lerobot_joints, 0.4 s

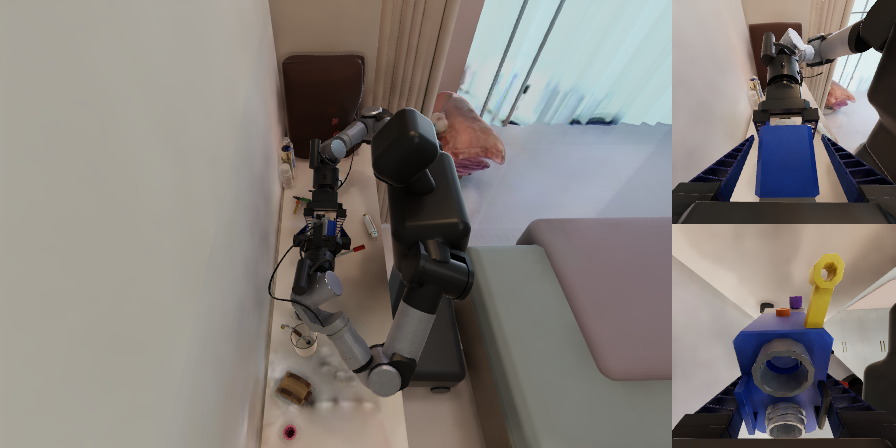R joints -32 -70 25 -129 -115 47 43, 277 -15 180, 3 87 -50, -100 4 1, 76. L joints -29 48 -4 -127 111 67 130, 275 -2 244, -5 -97 -25, -100 5 0, 103. Camera 231 654 1118, 1 -61 -79, -100 -1 0
{"right_j1.pos": -31.9, "right_j2.pos": -70.5, "right_j3.pos": 24.9, "right_j4.pos": -129.4, "right_j5.pos": -115.5, "right_j6.pos": 46.5, "right_j7.pos": 43.2, "right_grip.pos": 74, "left_j1.pos": -28.6, "left_j2.pos": 47.5, "left_j3.pos": -4.4, "left_j4.pos": -127.1, "left_j5.pos": 110.9, "left_j6.pos": 66.9, "left_j7.pos": 129.5, "left_grip.pos": 99}

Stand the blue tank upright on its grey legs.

{"right_j1.pos": -37.8, "right_j2.pos": -73.3, "right_j3.pos": 28.6, "right_j4.pos": -132.9, "right_j5.pos": -108.0, "right_j6.pos": 45.5, "right_j7.pos": 57.6, "right_grip.pos": 34, "left_j1.pos": -24.8, "left_j2.pos": 53.9, "left_j3.pos": 9.0, "left_j4.pos": -121.9, "left_j5.pos": 123.6, "left_j6.pos": 75.7, "left_j7.pos": 133.6, "left_grip.pos": 100}
